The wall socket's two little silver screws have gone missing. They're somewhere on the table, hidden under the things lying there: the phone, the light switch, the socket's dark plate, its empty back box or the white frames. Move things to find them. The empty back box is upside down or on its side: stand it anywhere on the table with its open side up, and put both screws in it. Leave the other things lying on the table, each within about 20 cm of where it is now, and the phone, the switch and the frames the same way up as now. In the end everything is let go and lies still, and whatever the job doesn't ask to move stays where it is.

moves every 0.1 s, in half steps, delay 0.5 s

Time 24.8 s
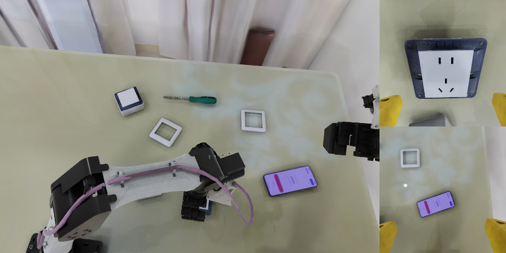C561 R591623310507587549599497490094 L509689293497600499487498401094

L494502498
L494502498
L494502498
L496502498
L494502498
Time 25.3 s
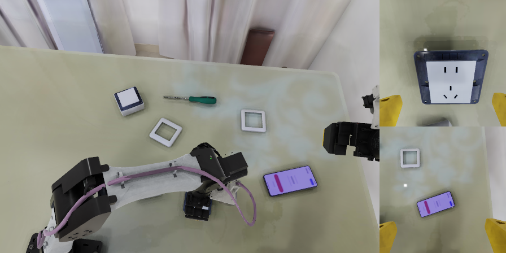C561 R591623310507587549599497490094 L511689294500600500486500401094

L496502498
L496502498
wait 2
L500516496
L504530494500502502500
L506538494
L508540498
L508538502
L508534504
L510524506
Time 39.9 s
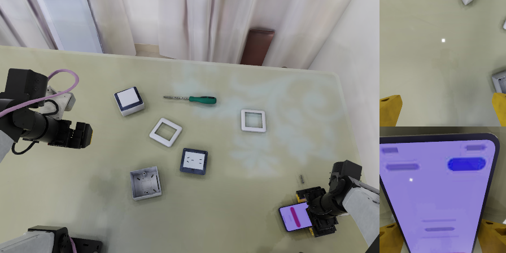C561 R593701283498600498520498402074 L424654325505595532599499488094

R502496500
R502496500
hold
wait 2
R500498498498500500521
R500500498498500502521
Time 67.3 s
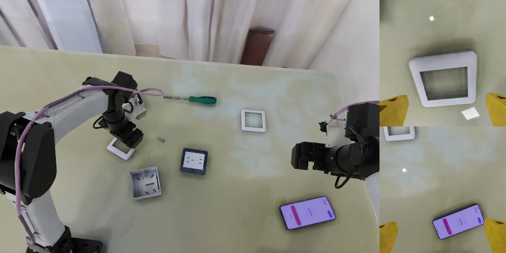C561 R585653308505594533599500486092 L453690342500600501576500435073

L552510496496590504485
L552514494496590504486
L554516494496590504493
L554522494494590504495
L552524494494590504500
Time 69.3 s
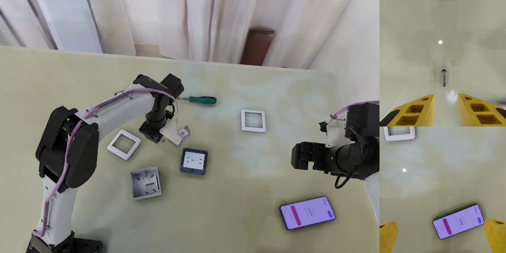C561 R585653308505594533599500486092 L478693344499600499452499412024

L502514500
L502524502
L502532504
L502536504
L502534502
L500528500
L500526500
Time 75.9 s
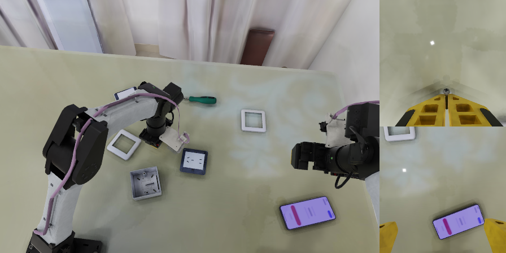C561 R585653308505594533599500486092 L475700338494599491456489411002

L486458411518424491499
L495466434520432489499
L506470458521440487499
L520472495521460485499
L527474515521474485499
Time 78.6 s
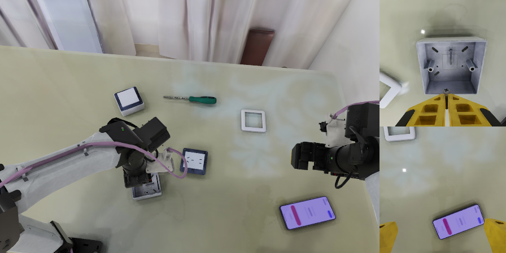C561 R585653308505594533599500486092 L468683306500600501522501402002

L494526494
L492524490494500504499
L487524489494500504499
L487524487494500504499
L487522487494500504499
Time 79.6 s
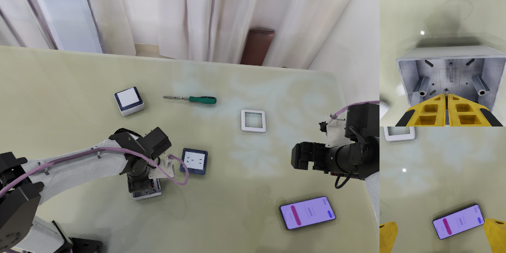C561 R585653308505594533599500486092 L468695305500600501522501402002

L504496500
L502496500
L502496500
L502496500
L502496502
L502496502
L502496502502500498514
L500498500500500500512
L500498500500500500509
hold
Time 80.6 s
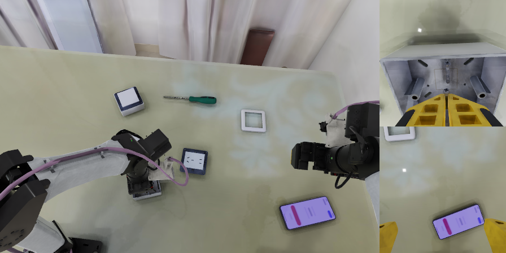C561 R585653308505594533599500486092 L468696304499600499522499402002

hold
hold
L500476500
L500454500
L498428500502500498510
L496412496502500498510
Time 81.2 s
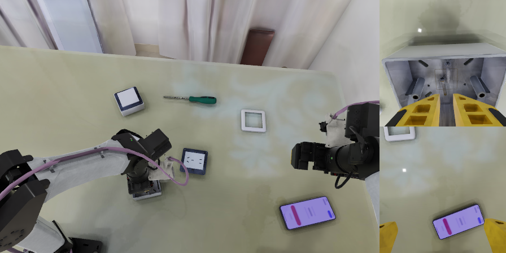C561 R585653308505594533599500486092 L468696304499600499522499402014

L485402487500500500540
L477400477496500504540
L471414473494500506540
L471426471494500506536
L473456475494500506525
L479480481494500506509
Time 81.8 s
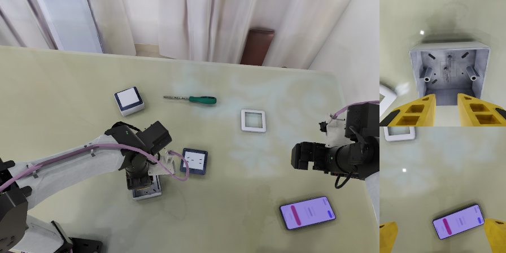C561 R585653308505594533599500486092 L469685306501600501522501402031

L485494489
L494498494
hold
hold
hold
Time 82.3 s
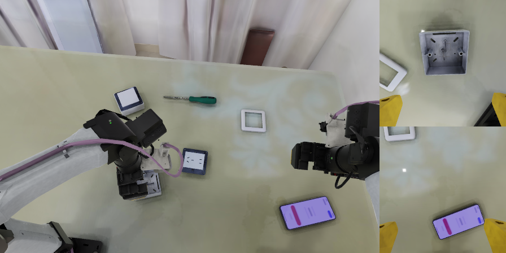C561 R585653308505594533599500486092 L467670303500600500522500402094

hold
hold
hold
hold
hold
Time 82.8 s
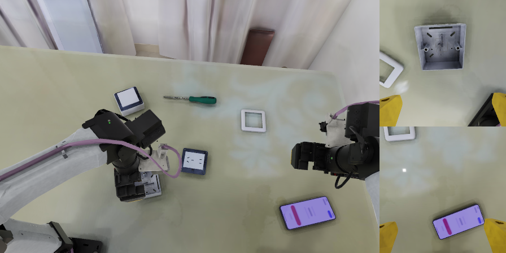C561 R585653308505594533599500486092 L465670302499600499522499402094

hold
hold
hold
hold
hold
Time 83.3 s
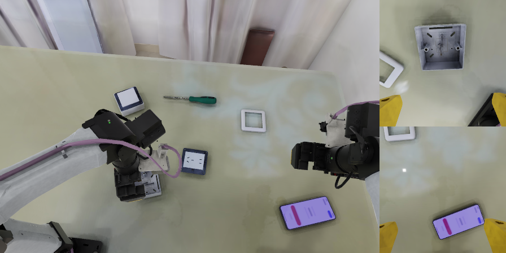C561 R585653308505594533599500486092 L466670302499600499522499402094

hold
hold
hold
hold
hold
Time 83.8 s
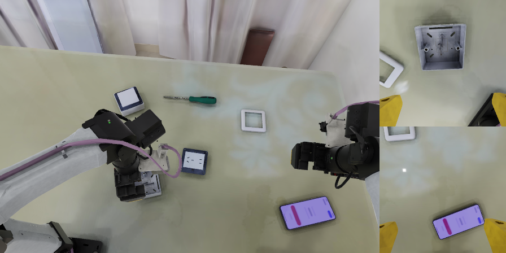C561 R585653308505594533599500486092 L466670302499600499522499402094

done
